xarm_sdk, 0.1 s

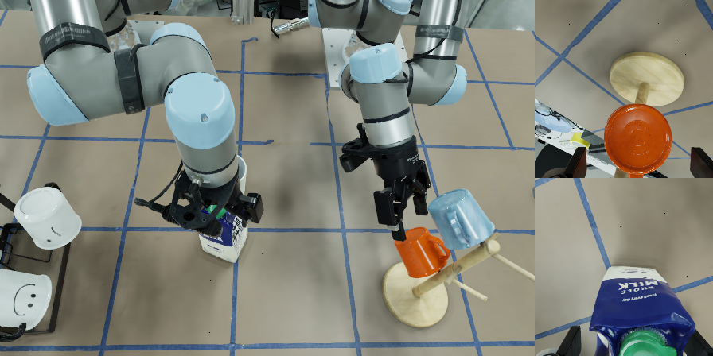R 586 -27 154, 0 4 -100, -34 -94 -4, 87. L 611 317 167, 64 34 -69, -66 70 -26, 87. Camera 873 13 791, -50 6 -86, 2 100 6
right.set_servo_cartesian([586.4, -27.5, 154.4, -177.9, 0.8, -19.7])
right.set_gripper_position(845)
left.set_servo_cartesian([611.5, 316.8, 167.4, -159.2, 42.3, -122.3])
left.set_gripper_position(847)

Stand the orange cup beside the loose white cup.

right.set_servo_cartesian([587.4, -28.7, 194.5, -177.7, 0.6, -19.6])
right.set_gripper_position(849)
left.set_servo_cartesian([627.8, 325.9, 148.5, -159.2, 42.3, -122.3])
left.set_gripper_position(850)
